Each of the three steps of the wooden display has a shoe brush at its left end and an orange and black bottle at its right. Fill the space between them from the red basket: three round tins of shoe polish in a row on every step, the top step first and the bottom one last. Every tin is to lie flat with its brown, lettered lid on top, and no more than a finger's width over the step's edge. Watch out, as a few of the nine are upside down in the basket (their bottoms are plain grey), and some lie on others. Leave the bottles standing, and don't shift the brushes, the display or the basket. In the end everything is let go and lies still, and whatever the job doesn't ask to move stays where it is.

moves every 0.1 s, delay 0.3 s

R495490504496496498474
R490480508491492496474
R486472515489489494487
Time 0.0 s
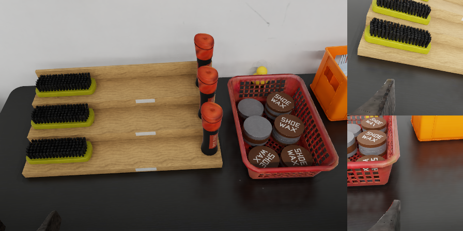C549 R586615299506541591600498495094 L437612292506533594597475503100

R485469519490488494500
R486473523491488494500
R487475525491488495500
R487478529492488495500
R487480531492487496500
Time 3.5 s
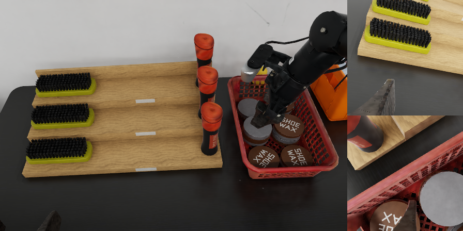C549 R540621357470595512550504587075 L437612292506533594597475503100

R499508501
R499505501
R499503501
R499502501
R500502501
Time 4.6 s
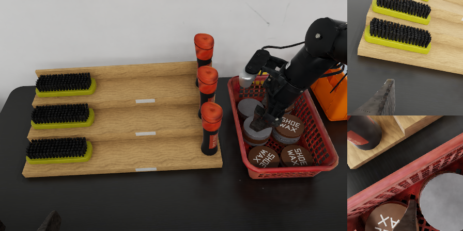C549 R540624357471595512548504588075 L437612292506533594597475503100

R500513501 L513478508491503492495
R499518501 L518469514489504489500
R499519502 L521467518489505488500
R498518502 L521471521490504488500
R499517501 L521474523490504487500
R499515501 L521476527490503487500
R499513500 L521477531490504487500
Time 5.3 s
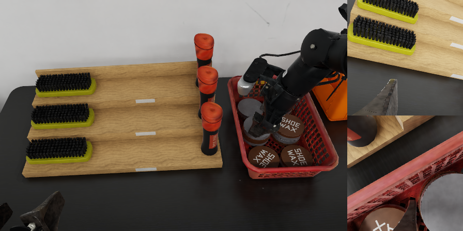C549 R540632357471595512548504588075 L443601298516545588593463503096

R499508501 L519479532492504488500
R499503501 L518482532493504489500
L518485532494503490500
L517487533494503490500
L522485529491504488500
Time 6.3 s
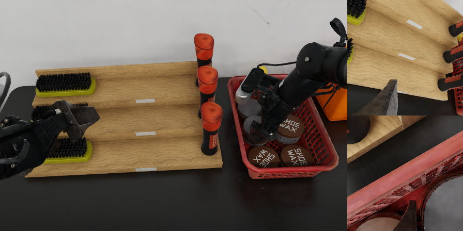C549 R540636357471595512548504588066 L458587321539557572577437508096

R500499500500500500493 L544482499482506480500
R500499500500500500493 L543482499482506480500
R500486500500500500504 L544482498483507480500
R500472500 L544481498483507479500
R498460494501503507490 L544481498482507479500
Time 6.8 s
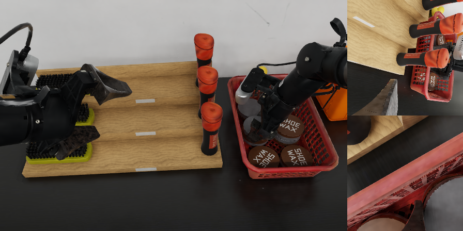C549 R540636358471595512548504588065 L475581323561559553557421521096

R496452489503506514490 L544481498482507480500
R494451483505509520504 L543481498483506480500
R495454480505509522500 L543481499483506481500
R496468487504507516500 L531485499488505486500
R496467489504507515500 L530485499488505486500
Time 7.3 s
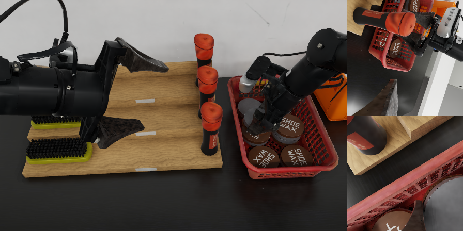C549 R538622353458589515552511585065 L491574325579550536537415537096

R496463487505508517500 L533484499487506484500
R498469489504506514500 L528486499489505487500
R497465488505507515500 L529485499488505486500
R497462485505508517500 L532483499487506485500
R498468487504507515500 L528485498489505487500
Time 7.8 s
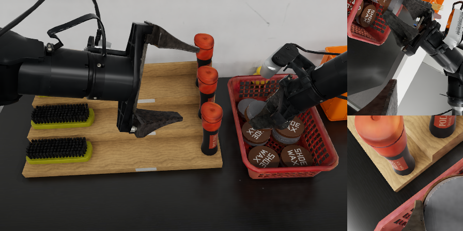C549 R536609347441577523557520579065 L502570326589539525523416549096

R498465487505507516500 L529485497488506486500
R498462484505507517500 L531483497487506485500
R498466486504506515500 L527485497489505487500
R498463485505506516500 L528483494490505487500
R497460482504506517500 L530482491490505487500
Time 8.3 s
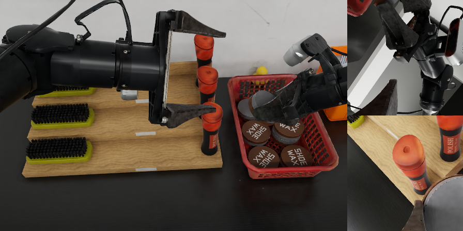C549 R536597341429562534561529574065 L513566327595526515512422561096

R497465483504505515500 L526483491491505488500
R496462482504505516500 L517487493494504492500
R497460480504505518500 L508492496497502495500
R497463482504504516500 L504494497498502497500
R497461481504505517500 L503495497499502498500
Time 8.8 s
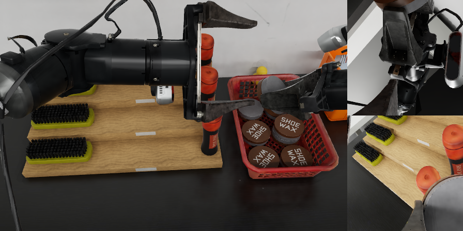C549 R536583336423545544562538569065 L522563326598515510504427569096

R497461481504505516500 L503495497
R498463481503505516500 L503495496
R499474488502503511500 L503496497
R500478490502503509500 L502497498
R500480491502503508500 L501498499
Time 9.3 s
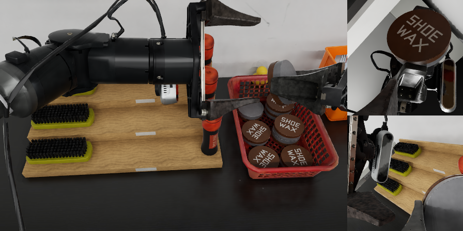C549 R535571330419528552559546566065 L522562326599514509504428569096

R500480491502503508500
R500481492502503508500
R500484493502502507500
R499486493501502506500
R499487494501501505490
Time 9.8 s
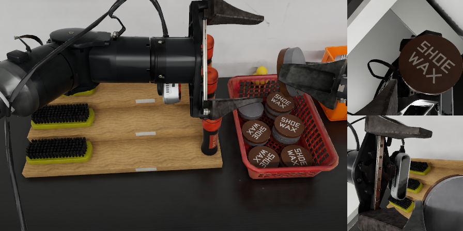C549 R536563326419518557557551565065 L523561326599513508504428569096

R499487494501501505490
R499487494501501505504
R499489495501501504500
R499492496501500503500
R499495497
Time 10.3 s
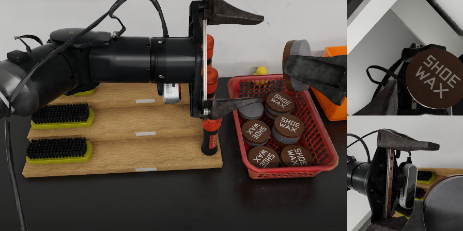C549 R536560325420513558555554564065 L523561326599513508504428569096

R499496497
R499496497
R499495497
R499496497
R499497498
